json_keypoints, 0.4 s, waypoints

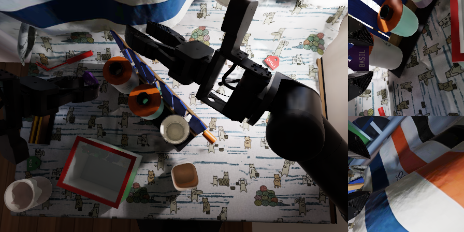R 392 103 292, 58 78 -21, 53 -56 -64, 55. L 306 250 180, 40 -41 -82, 38 89 -25, 44. Camera 157 24 691, 15 2 -99, 2 -100 -1
{"right": {"points": [322.1, 8.7, 317.0, 372.6, 123.9, 316.1, 411.9, 81.9, 268.2]}, "left": {"points": [257.5, 298.9, 278.6, 318.4, 278.7, 172.2, 293.7, 221.4, 188.5]}}

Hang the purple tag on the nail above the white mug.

{"right": {"points": [355.2, -28.6, 239.2, 409.9, 84.1, 228.1, 456.8, 33.1, 198.3]}, "left": {"points": [282.0, 264.4, 282.4, 350.4, 209.8, 199.7, 337.3, 194.7, 201.2]}}
